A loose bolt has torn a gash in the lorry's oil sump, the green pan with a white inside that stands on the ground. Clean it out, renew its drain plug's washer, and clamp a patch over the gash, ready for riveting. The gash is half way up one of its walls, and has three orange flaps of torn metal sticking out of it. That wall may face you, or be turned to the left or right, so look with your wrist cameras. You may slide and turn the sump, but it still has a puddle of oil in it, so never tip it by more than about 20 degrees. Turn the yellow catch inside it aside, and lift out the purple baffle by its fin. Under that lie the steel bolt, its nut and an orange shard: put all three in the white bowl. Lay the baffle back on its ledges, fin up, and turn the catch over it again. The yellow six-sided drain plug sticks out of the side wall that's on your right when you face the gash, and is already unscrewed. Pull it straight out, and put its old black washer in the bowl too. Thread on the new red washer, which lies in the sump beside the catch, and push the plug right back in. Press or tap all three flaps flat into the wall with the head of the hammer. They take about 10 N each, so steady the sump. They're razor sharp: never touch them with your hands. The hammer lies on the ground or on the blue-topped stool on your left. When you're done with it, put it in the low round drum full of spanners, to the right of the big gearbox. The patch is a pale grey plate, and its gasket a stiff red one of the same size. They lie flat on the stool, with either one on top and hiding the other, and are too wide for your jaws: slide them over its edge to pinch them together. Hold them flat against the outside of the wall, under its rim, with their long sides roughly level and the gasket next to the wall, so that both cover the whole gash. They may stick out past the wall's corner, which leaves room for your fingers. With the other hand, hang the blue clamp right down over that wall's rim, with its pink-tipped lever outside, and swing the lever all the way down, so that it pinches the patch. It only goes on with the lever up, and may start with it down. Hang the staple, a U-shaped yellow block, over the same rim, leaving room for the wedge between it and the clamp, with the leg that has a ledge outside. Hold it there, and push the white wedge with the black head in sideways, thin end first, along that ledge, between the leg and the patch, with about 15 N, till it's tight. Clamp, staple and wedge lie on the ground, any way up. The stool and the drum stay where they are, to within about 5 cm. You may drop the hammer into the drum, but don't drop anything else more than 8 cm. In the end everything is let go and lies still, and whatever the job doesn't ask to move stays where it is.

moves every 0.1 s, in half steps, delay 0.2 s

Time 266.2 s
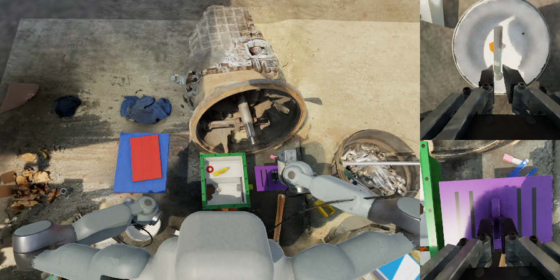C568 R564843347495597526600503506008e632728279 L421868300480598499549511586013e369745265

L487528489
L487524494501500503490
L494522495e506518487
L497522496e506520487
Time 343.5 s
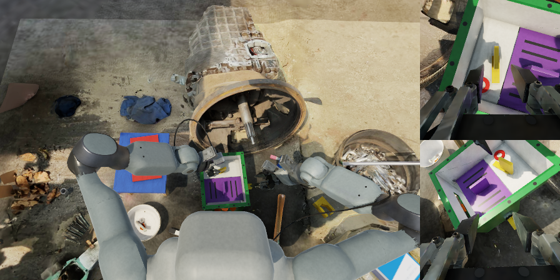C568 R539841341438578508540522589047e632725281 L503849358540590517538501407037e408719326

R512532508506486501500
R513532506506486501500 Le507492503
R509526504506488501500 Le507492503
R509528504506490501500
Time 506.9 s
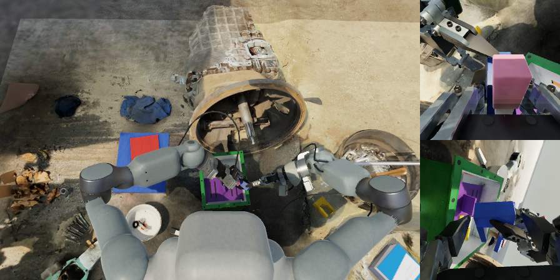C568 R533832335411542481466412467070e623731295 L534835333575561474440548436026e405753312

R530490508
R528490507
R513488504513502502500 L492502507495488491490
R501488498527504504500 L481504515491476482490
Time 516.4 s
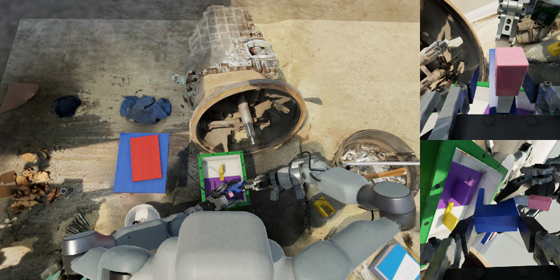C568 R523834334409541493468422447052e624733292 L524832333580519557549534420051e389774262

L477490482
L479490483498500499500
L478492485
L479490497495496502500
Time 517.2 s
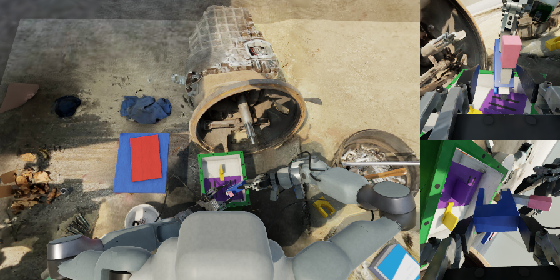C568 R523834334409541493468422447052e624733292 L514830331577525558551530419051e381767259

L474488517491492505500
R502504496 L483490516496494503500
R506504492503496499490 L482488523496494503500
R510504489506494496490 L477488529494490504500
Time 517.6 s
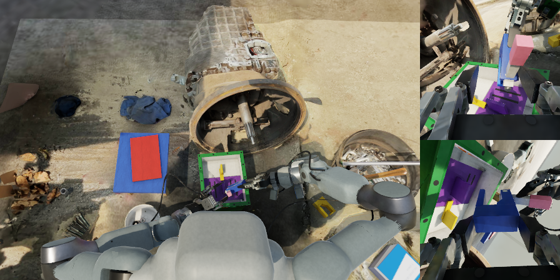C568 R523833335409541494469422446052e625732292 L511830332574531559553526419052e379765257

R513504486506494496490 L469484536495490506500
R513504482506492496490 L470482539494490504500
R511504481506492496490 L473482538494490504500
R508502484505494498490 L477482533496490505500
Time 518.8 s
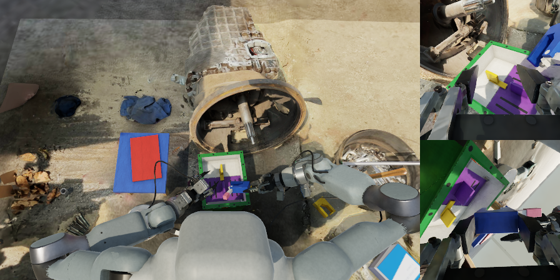C568 R529832331413547488473434430052e627729289 L497826344560550563564517426052e375759259

R505496494508494497490 L483488521491492505500
R505496494508494497490 L485486522492492503500
R505494494508494497490 L482486524492492503500
R505496494507494499490 L484486524495492502500
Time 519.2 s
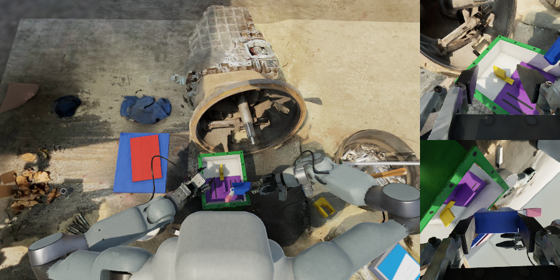C568 R530832330414550487475438425052e628727288 L493826348554557563568515428052e375759259

R503496493507494499490 L484486524496492505500
R503498493508494497490 L482490523494492504500
R505496494508494497490 L483486525495492502500
R505494494508494497490 L482488524494492504500
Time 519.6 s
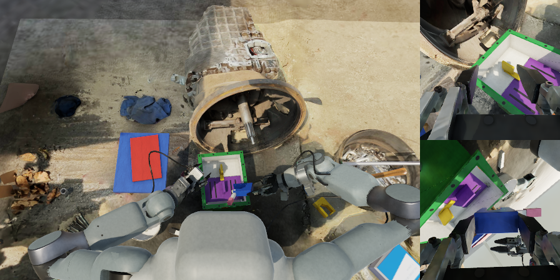C568 R532832329416552486478443421052e629726287 L489825352548562562572513432052e376760260

R505496494508494497490 L483486525492492503500
R503496495505494498490 L486486524494492504500
R503496495506494496490 L485488526496492505500e500490531
R505498494508494497490 L484490524494490504500e499486535
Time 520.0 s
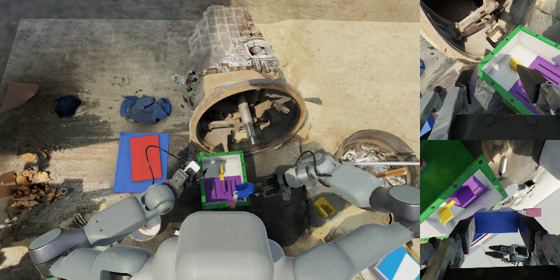C568 R534831327418556485480448417052e630724286 L484824356541568561576511436052e376760263

R503496493508494497490 L479492525493490505500
R503498493506494496490 L482494524493492505500
R503496495506494496490 L483490527494492504500
R505498494506494496490 L483490527494492504500e499482535
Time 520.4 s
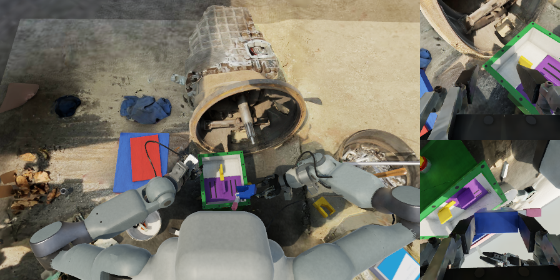C568 R535831326421559484483453413052e630722285 L480824360535573559580510441052e377758269

R505498494506494496490 L483492527496490505500e496476540
R503498495507494495490 L478492527497490505500
R503498495507494495490 L481496522494492504500
R503496493506494496490e506500487 L482494524494490504500
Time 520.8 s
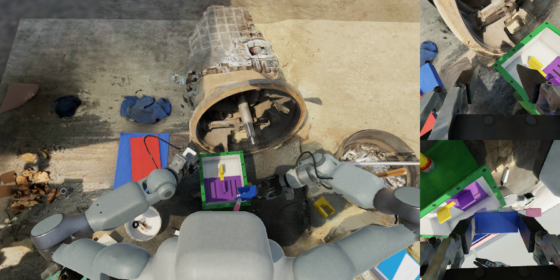C568 R537831326423562484485458411052e631721284 L476823364529576558583511446052e377757274

R505498494506494496490e507500486 L482492529496490505500e502476543
R503496495506494496490 L484494524496492505500e501470545
R501496494506494496490 L479494525495492506500
R502498496506494496490 L477496525493490505500
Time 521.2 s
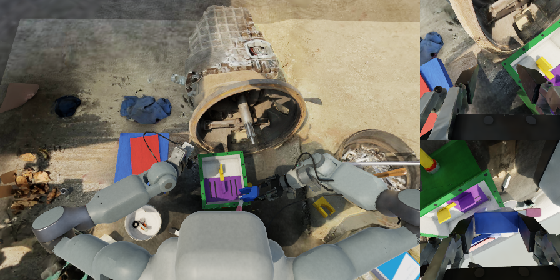C568 R538831324427566483488462408052e632720282 L472823368522580556586510451052e378755279

R503498495507494495490 L482496524494490504500
R503498495507496495490 L480498524494490504500
R502498492506496496490 L480498524494490504500
R502500492505494494490 L479496525496492505500
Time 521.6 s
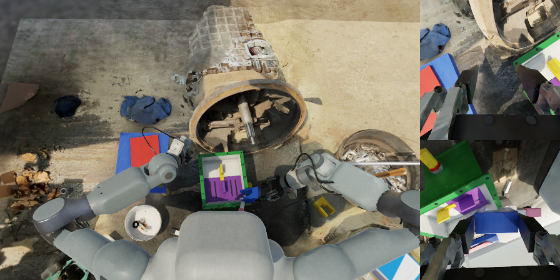C568 R539831324430569484490468406052e633719281 L468823372516584553590510457052e379751285

R500500496504496497490 L488496516
R499496497504496497490 L486498515497494501500
R504500495504496495490 L481502515494490499500e499468526
R503498495507496495490 L478500523493490501500e500462531
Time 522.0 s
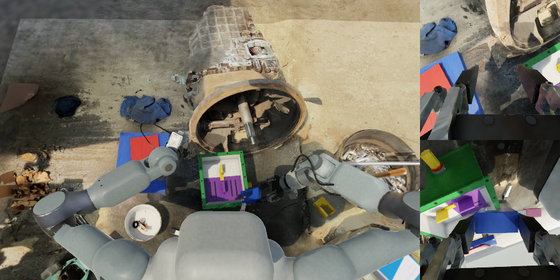C568 R540831323433573483492471404052e633718280 L464824375511586550592510462052e380747290

R501500494507496495490 L471498524494490504500
R499498493504494495490 L474498521495490502500
R501498494504494495490 L479500521495490502500e504472524
R500498496504496495490 L485496517497494501500e501464525
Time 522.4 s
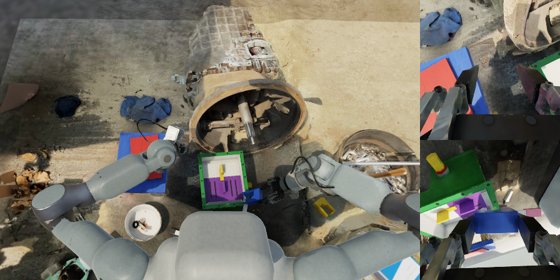C568 R541831322437576484495476403052e634717279 L459824379507589546594509469052e380743294

R500500496504498495490 L482496518496494503500
R501500494504496495490 L478502514493492501500
R503500495505496494490 L475502519494490499500
R503500495505496494490 L475500519494490499500e501466521
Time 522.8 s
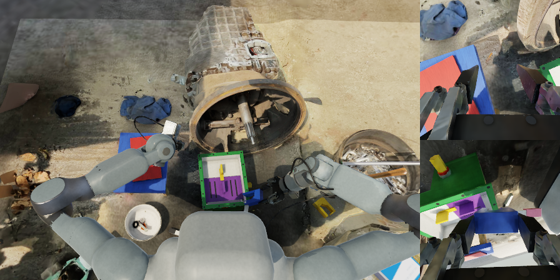C568 R542831321440579485496479402052e634716278 L455825381504590543596509472052e380739297

R501500494504494495490 L477500520494490499500e503458526
R501500494505494494490 L474498523495490502500
R500500496504496495490 L481500517496492500500
R498498495504498497490 L481502515496494498500
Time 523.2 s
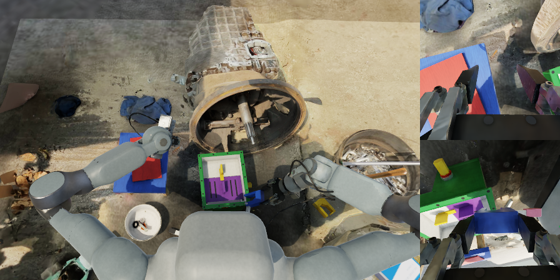C568 R543831320445583486499483401052e634715277 L449826384501593538598508480052e381734300

R502502496505498494490 L480502515495492497500e503468517
R500500496505496494490 L476502517494490499500e505460522
R499498493503494495490 L472500522495490502500
R501500494503496493490 L474502517494490499500
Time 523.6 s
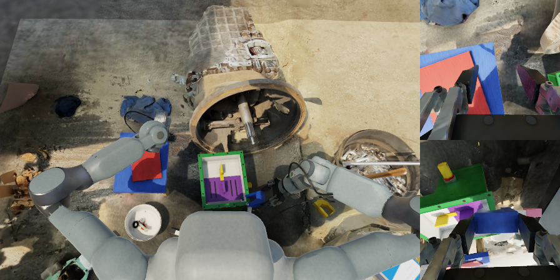C568 R544832320449585488501486401052e635715277 L446827386500594534599506485052e381731302

R500502496505496494490 L473504516494490499500
R496500494504496495490 L480502515496492498500e505472513
R500500496504496495490 L481500515496492498500e506466516
R500500496505496494490 L474500517496492500500
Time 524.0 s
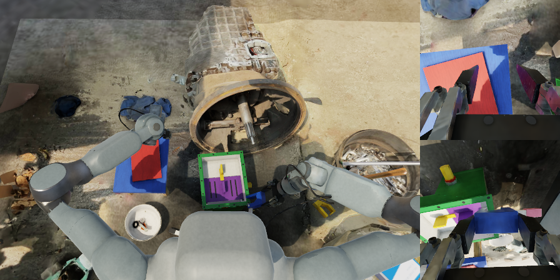C568 R545832319454588489503489401052e635714277 L440829389498596529600504492052e383728304

R501500494503496493490 L473504516495490497500
R499500493503496493490 L475504515495490497500
R500502496505496494490 L477504516495490497500e510476516
R498500495504496495490 L480502515495492497500e511470519
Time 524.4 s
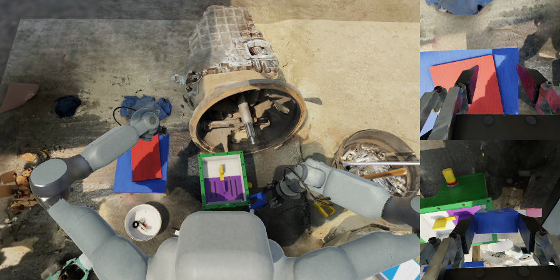C568 R546832319458590490505492400052e635714277 L435830391497597525600503498052e383724306

R498500495503496495490 L474500517496492500500
L484500510
R497500496504498497490 L489500508498496499500
L490500506496496498500e509476513
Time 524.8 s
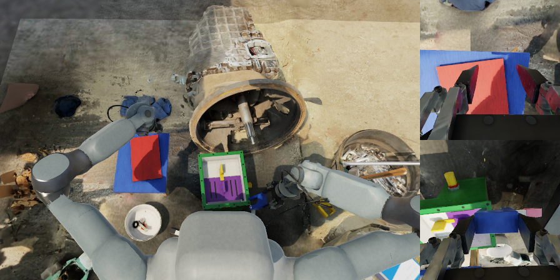C568 R546832318462592491507493400052e634713278 L431831393497598522600502503052e385721309

R498500495502498496490 L489502510496494498500e512472517
R501502498503498495490 L483498512
L485500508498496499500
R497500496503498499490e497484512 L490500506496496498500
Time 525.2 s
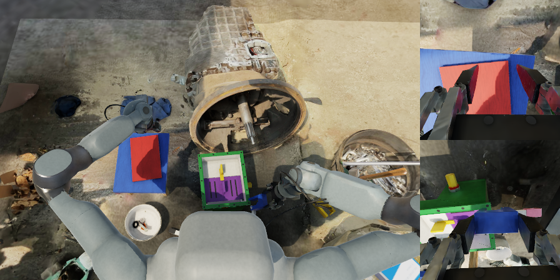C568 R546833318465593493507495400052e634713278 L429832394498598520600501506052e387719310

R499500497504498497490e496482513 L491500509e512478512
R498500495 L495500506498496499500e513472515
R501500498501498498490 L489498508
R503500499502498496490 L491498509498496499500
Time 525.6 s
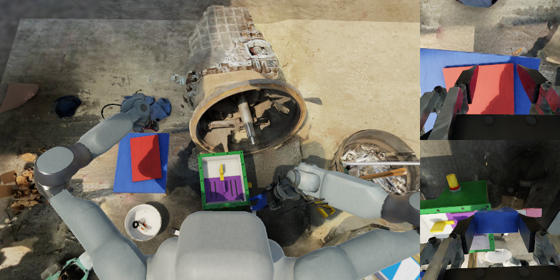C568 R546833317466594494509496400052e634711279 L426833394498599517600501509052e388717312

L493500505
R498500499504498497490 L493500505498498499500e511480510
R501502498e492480516 L494502504498498499500e512478512
R501502498502498496490e491478518 L491496509500496500500
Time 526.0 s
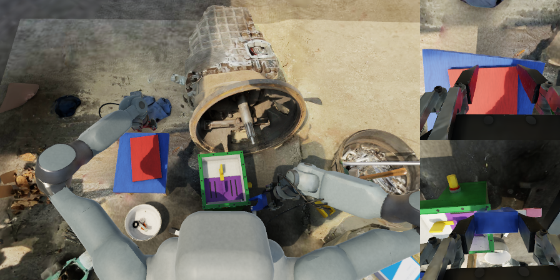C568 R546833317468594494509497400052e633710280 L425833395498599515599500511052e389715313

R504500500503496495490 L491498509
L494498508498496499500
R501500498 L494500504e513486511
Le509486509
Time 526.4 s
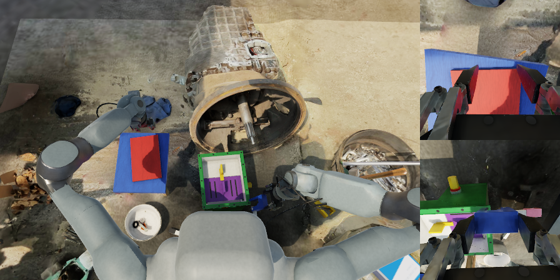C568 R547833317469595495511498401052e633708282 L423833396498599514599500514052e391713315

Re495488511 L498498504
Re496488509 L502496505
L505496504
L503496504
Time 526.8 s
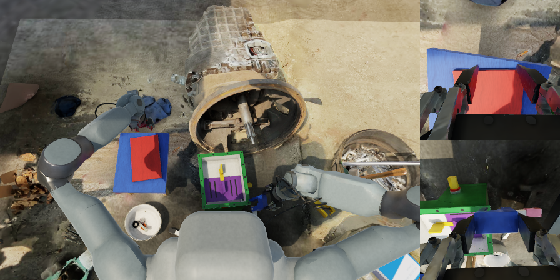C568 R547833317470595495511498401052e632708283 L422834396498599514599500514052e392712315

L504496502
L504498502
hold
hold
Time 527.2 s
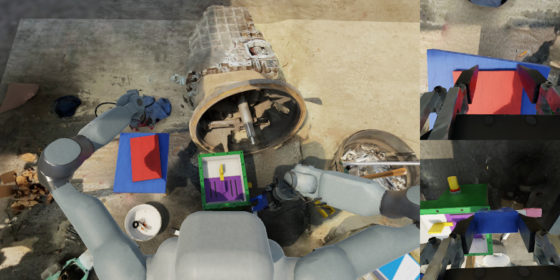C568 R547833317470595495511498401052e632707283 L422833396498599514599500514052e392711315

hold
hold
L500504500500500500518
L499508497500500500518
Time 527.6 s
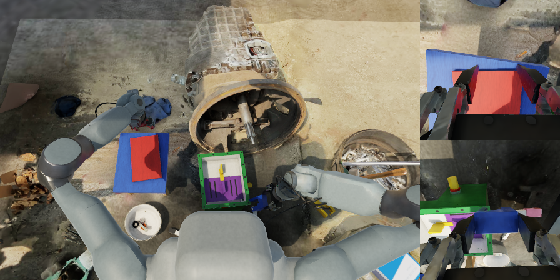C568 R547833317470595495511498401052e632707283 L423833397498599514599500514055e392712316

L497510496500500500512
L495512496
L495512496e508494506
L495512497e510492507
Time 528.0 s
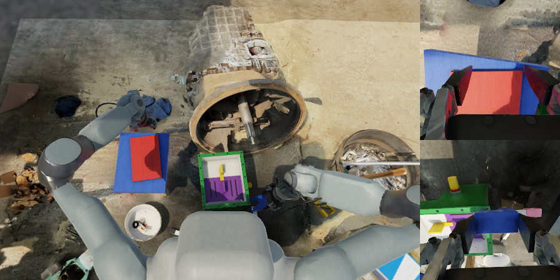C568 R547833317470595495511498401052e632707283 L423834396499599514599499514069e392712316

L496510500
L497508501
L496510498
L495514496
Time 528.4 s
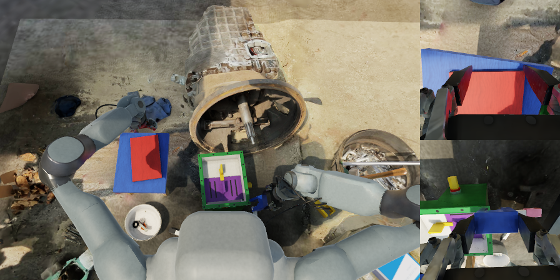C568 R547833317470595495511498401052e632707283 L423836396499599514599499514069e393711317

L497514496
L497512496e510494507
L496512498e510494507
L494508499
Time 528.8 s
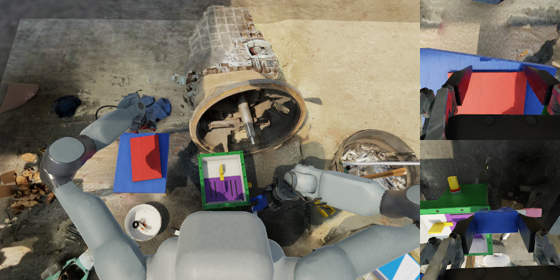C568 R547833317470595495511498401052e632707283 L423839395499599514599499514069e394712317

L497508501
L498512499
L496514498
L496512498
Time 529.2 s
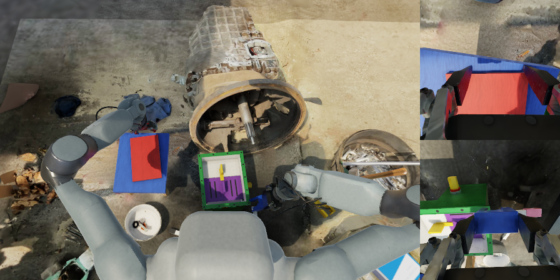C568 R547833317470595495511498401052e632707283 L423840395499599514599499514069e394711318

L498512499
L498512499
L496510498e510496507
L496510498e510494507
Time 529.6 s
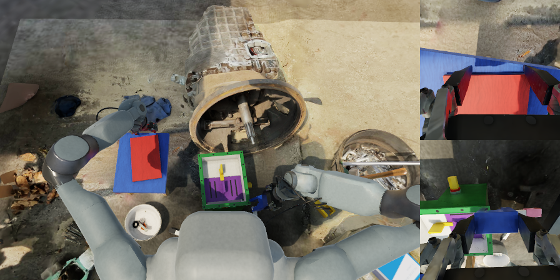C568 R547833317470595495511498401052e632707283 L423842395499599514599499514069e395712318

L495508502
L496504503
L498508499
L499512497
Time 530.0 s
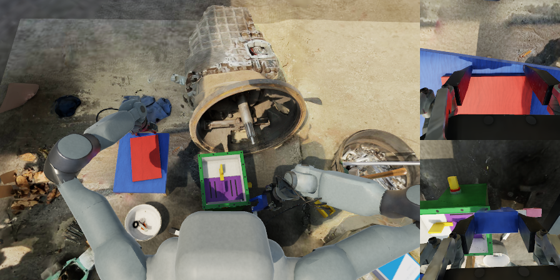C568 R547833317470595495511498401052e632707283 L422843395499599514599499514069e396712319

L500500500
L500500500
hold
hold
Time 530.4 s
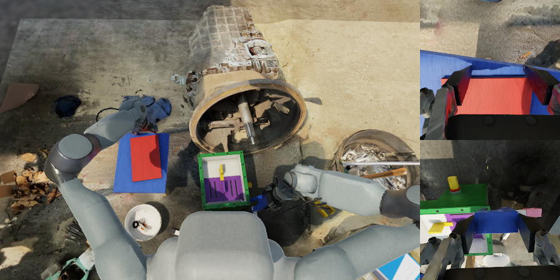C568 R547833317470595495511498401052e632707283 L423843396499599514599499514069e397712319

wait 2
L501502489
L503504479
L510504474498508499500
L517504475498512499500
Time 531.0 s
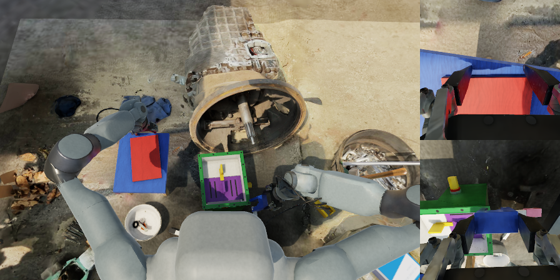C568 R547833317470595495511498401052e632707283 L423843395498599515599500514069e396712319

L521508475498514499500
L521506475498514499500
L523504471498514499500
L523508471497514501500e510482507
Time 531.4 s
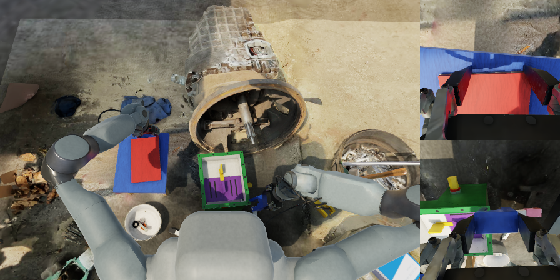C568 R547833317470595495511498401052e632707283 L426843392500599515600500506069e395710318

L521512470497514501500e515480510
L522510468496516500500
L522510464496516498500
L523508462496514500500
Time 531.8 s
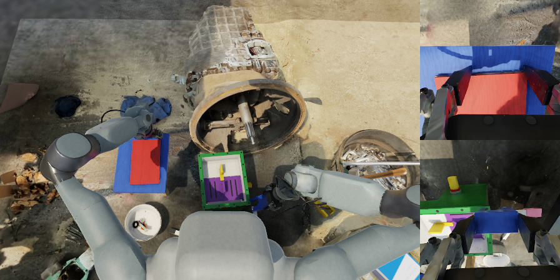C568 R547833317470595495511498401052e632707283 L429843389501599516600500496069e396707319

L523508458496514500500
L524510458496516498500e511478505
L518508462496514498500e514474507
L526514450496522498500e517470510
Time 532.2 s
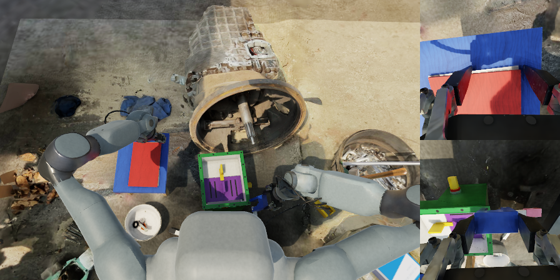C568 R547833317470595495511498401052e632707283 L432843386501599515599501490069e396706318

L520508454496520500500
L530520432496530500500e518470509
L529514441494520499500e526466515
L518512449495516502500e522474510
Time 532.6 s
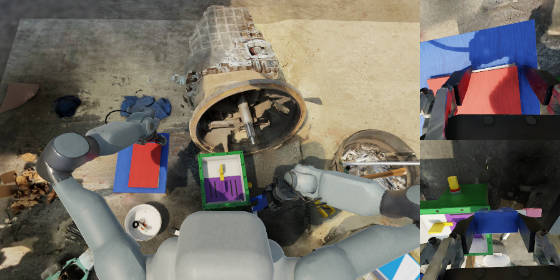C568 R547833317470595495511498401052e632707283 L436843382504599516597500478069e396703319

L514508451496518503500
L513510455496516500500
L513508455494514499500
L513508455494514499500e510484503
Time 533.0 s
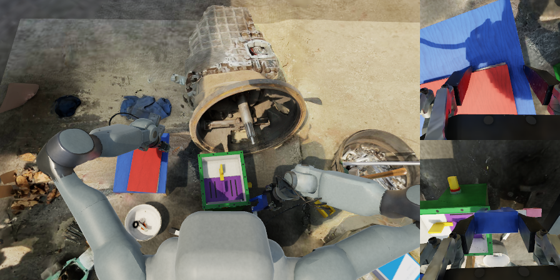C568 R547833317470595495511498401052e632707283 L438843377504599516594501467069e399698320

L506506469498508499500e513482506
L505504471497508501500
L507504468496510500500
L507504472496508498500
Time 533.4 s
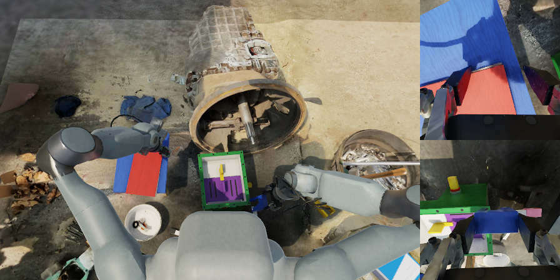C568 R547833317470595495511498401052e632707283 L440843372506599514592501461070e400696320

L506504474498508499500
L506506474498508499500e513488506
L506506474497508501500e514488507
L506506474496506500500
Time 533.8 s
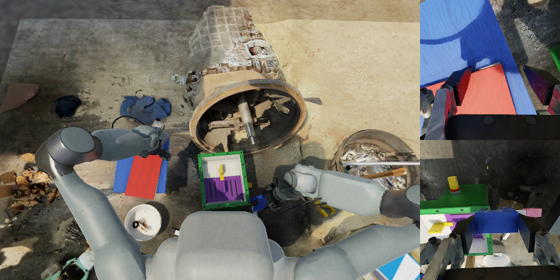C568 R547833317470595495511498401052e632707283 L441843369507599514589501455070e401694320

L506508474496506498500
L503506475496506498500
L505506471496506500500e509492504
L505506471496506500500e511490505
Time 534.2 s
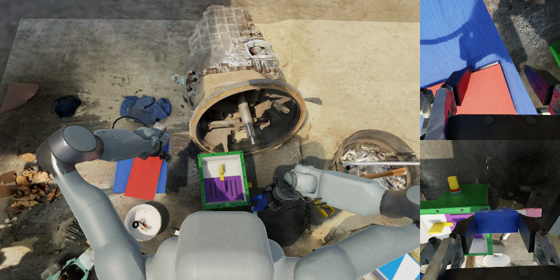C568 R547833317470595495511498401052e632707283 L442843367507599514587501451070e402693321

L504504473496506500500
L502504477
L501504479498504499500
L501504479
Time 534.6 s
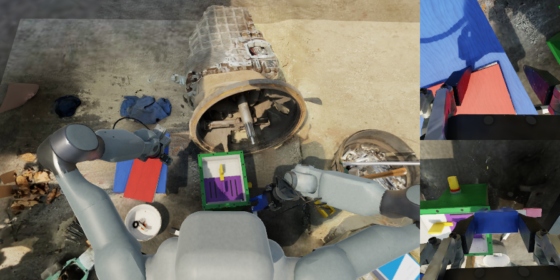C568 R547833317470595495511498401052e632707283 L442843365507599513586500449070e403692321

L502504477498504499500
L501504479497506501500e507492503
L501504479496506500500e509492504
L502504481
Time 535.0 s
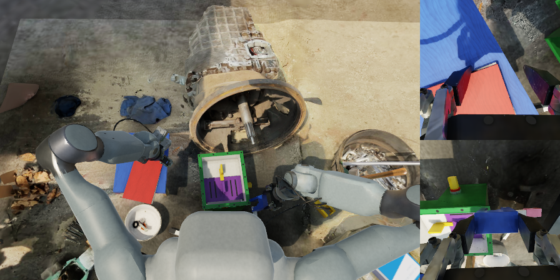C568 R547833317470595495511498401052e632707283 L443843363508599513584501446070e403691321

L501504485
L500502487
L500502487
L501502489
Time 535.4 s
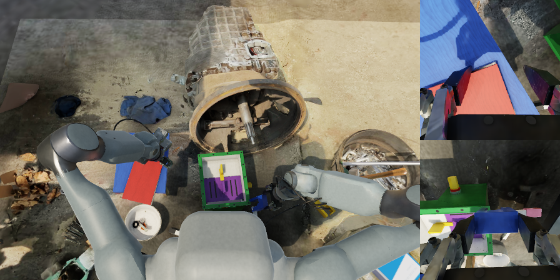C568 R547833317470595495511498401052e632707283 L443843362508599512584500445070e404690321

L500500500
hold
hold
hold
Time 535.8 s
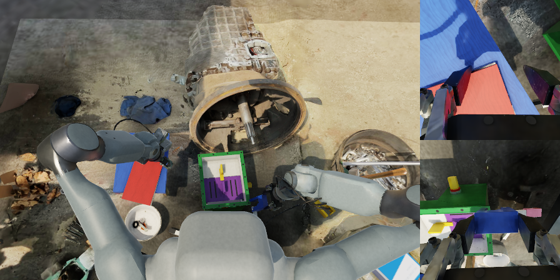C568 R547833317470595495511498401052e632707283 L443843362508599511583499445070e404690321

hold
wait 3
L499462488504506502460
L497424474505512504460
L500440471503514504460
